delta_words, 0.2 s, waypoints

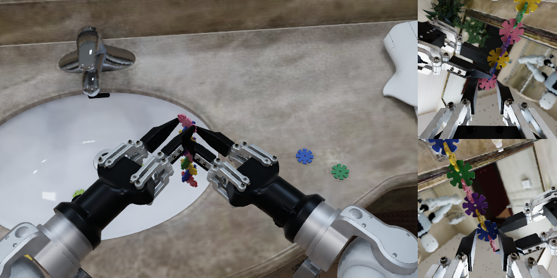R -20 677 420, -77 -2 64, -59 -38 -72, 31. L -36 654 419, 66 -1 75, -69 38 61, 31. Camera 963, 0 85 52, 100 0 0

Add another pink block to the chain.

R right 0 close 14 L left 2 down 18 near 1 tipnear 2 tipleft 1 close 13
